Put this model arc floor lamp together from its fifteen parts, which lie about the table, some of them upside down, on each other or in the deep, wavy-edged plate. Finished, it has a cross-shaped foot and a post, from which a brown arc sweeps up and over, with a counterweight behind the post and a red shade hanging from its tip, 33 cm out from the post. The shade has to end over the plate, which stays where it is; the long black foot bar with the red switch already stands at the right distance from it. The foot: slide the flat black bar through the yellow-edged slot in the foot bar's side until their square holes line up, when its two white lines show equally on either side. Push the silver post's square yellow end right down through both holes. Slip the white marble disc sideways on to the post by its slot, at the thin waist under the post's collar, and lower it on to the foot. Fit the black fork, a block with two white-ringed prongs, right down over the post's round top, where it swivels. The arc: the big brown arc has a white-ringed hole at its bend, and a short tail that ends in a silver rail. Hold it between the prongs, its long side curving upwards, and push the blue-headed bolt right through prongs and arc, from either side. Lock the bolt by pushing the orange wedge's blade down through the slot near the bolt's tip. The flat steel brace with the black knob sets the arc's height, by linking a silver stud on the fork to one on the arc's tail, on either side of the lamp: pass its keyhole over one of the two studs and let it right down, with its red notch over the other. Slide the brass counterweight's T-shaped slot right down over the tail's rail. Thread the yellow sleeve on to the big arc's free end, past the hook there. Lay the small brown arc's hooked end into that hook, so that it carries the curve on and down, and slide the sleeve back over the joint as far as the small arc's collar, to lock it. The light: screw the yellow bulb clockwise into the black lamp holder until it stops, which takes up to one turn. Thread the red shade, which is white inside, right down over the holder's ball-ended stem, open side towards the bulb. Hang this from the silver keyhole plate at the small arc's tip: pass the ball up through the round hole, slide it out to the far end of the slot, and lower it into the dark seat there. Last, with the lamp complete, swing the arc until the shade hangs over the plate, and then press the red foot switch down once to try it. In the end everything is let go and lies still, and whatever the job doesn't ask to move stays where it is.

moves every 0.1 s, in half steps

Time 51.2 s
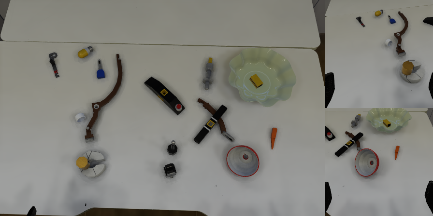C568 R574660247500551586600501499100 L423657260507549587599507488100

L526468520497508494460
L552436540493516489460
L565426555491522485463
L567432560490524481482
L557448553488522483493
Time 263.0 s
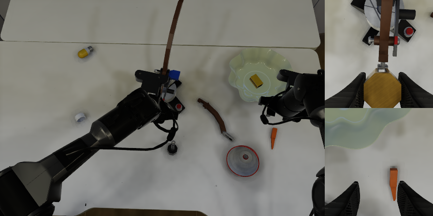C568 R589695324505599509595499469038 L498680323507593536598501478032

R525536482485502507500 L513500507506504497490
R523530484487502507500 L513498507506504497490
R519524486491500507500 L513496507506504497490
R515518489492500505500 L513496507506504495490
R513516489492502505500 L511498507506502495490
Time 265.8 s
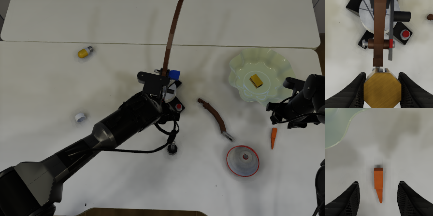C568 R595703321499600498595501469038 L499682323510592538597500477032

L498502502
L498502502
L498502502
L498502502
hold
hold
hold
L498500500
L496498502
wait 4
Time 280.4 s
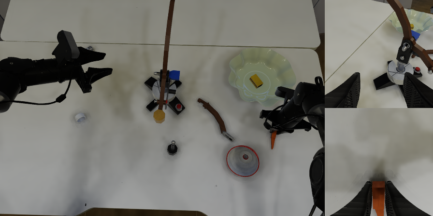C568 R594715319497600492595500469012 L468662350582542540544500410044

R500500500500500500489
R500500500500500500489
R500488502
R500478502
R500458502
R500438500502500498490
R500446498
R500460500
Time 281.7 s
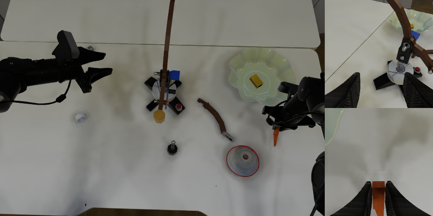C568 R594708319498600493595500469012 L468662350582542540544500410044

R502492500
R502496500
hold
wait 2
R465470513513498507490
R430440526527498514490
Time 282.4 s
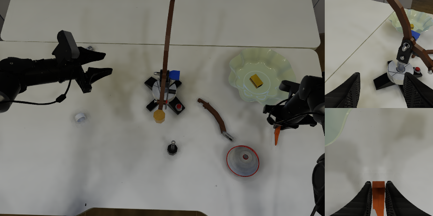C568 R593705320498600496595501469012 L468662350582542540544500410044

R402418533538498517490
R387412534542500522490
R384416530540498525490
R384420528540496525490
R384420526540494525490
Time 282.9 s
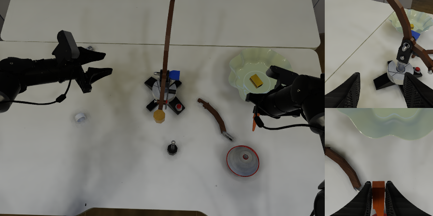C568 R571686326484596523594522475012 L468662350582542540544500410044

R386420524540494527490
R385418522542492526490
R387416520542490526490
R389416522544490526490
R391418521544490524490
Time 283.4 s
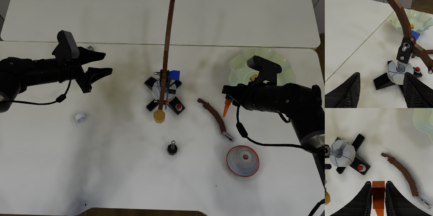C568 R547669330466582547590543490012 L468662350582542540544500410044

R396418523546490522490
R398418523546492522490
R404420526548494520490
R408420528550496518490
R417426533549500514490
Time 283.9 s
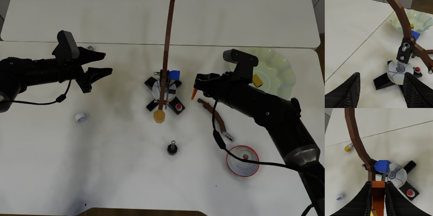C568 R526652334452557566583555513012 L468662350582542540544500410044

R421432537551504510490
R432444544551512504490
R438460550548518498490
R449486555541524490490
R457498556539528483490
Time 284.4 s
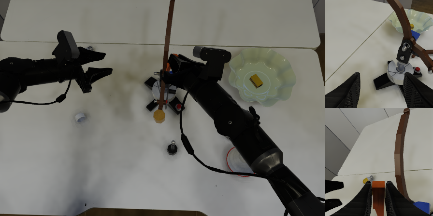C568 R510642342456531584584548526012 L468662350582542540544500410044

R466510551534532477490
R476520546532536471490
R485530537525540470490
R488536529523540468490
R494538519519540466490
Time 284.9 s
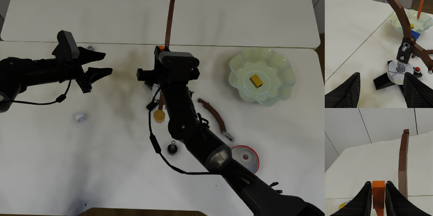C568 R503645349480518596595528514012 L468662350582542540544500410044

R495540510517540464490
R496538500517540464490
R497536492517540464490
R501538492514532473490
R506538495508522481490
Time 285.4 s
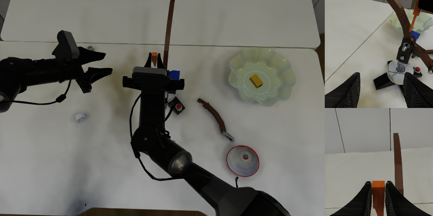C568 R499650348503509600600507497012 L468662350582542540544500410044

R508538497505516488490
R510532501503512492490
R506526499503510492490
R504524500503508494490
R502524500505508494490
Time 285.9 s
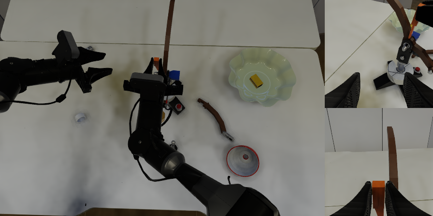C568 R500656348510507599599502490012 L468662350582542540544500410044

R502524498505508494490
R504520500503506494490
R504514500502504496490
R504508500502504496490
R504508500
R504508500
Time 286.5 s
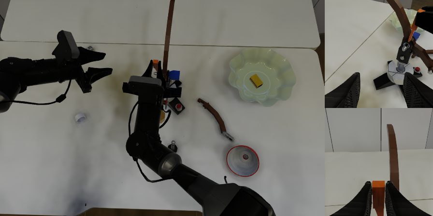C568 R500658347511505599599501489012 L468662350582542540544500410044

R504508502
R504508502
R502504500
hold
hold
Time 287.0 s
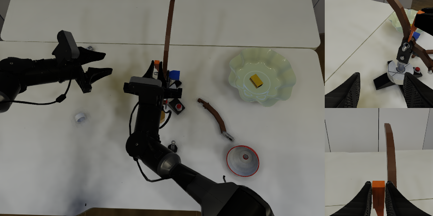C568 R501659347513505599599500487012 L468662350582542540544500410044

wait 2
R498504502
R498508504
R498510504
R500512504
R500508504
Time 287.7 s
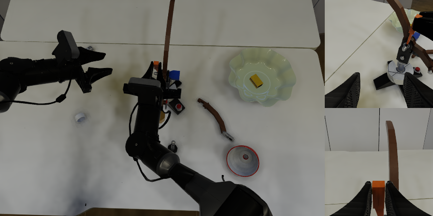C568 R500660348513505599599499487012 L468662350582542540544500410044

hold
hold
hold
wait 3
R500504502
R500506502
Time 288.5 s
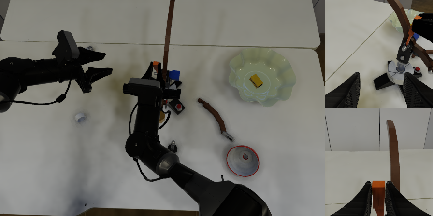C568 R500661348513504599599499488012 L468662350582542540544500410044

R502508502
R502508502
R502508502
R502510502
R504508502
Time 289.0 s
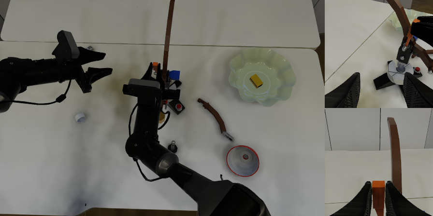C568 R500662348512504599599499488012 L468662350582542540544500410044

R504504502
R504504502
R504504502
R504504502
R504504502
R504502502
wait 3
R502506500
R502510502
R502514502
R504516502
R504518502
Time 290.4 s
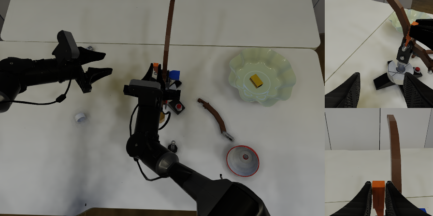C568 R500664349512504599599499488012 L468662350582542540544500410044

R504518502
R502516502
R502516502
R502516502
R502518502
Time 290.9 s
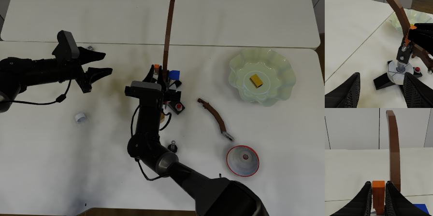C568 R500666349513504599599499487012 L468662350582542540544500410044

R502516502
R502512500
R502510500
R502510500
R500510500
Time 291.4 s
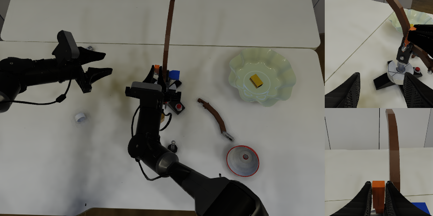C568 R501667349513504599599500487012 L468662350582542540544500410044

R500510500
R502508500
R500508500
R500508500
R500508500
R500508500
R500506500
R500506500
R500506500
R500506500
R500504500
R500504500
R500504500
R500504500
R500504500
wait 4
R500502500498500502514
R500502500498500502514
R500502500500500500511
R498484500
R496470500506500503500
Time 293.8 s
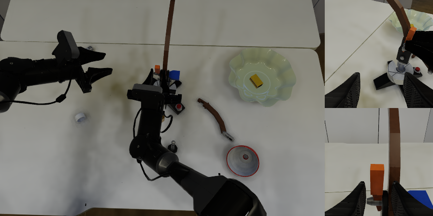C568 R501672349513507599599498487025 L468662350582542540544500410044

R496470500506500503500
R496472500506500503500
R498474498506500503500
R498478498
R498484498
R498492498
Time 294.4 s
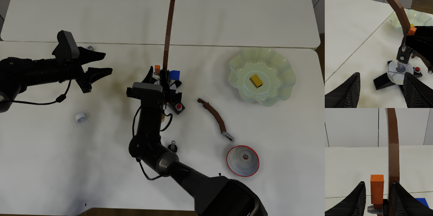C568 R501669349513505599599499487025 L468662350582542540544500410044

R498496498
hold
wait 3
R497498470 L511482513506492501494
R495496440 L522462526510484505494
R491496418 L533446537515478507500
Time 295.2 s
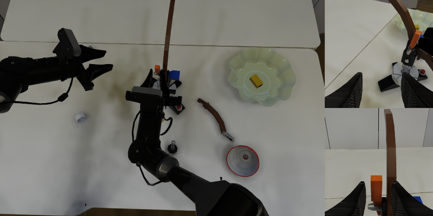C568 R500666344513503599599500487025 L469659352579542546549504413039

R494502436 L531454529512484503500
R531502467493500493500 L531464533510480503500
R566498492489498487500 L534472539508476503500
R591494504486498483500 L540468547508470503500
R565498506491498487500 L527474536508478501500
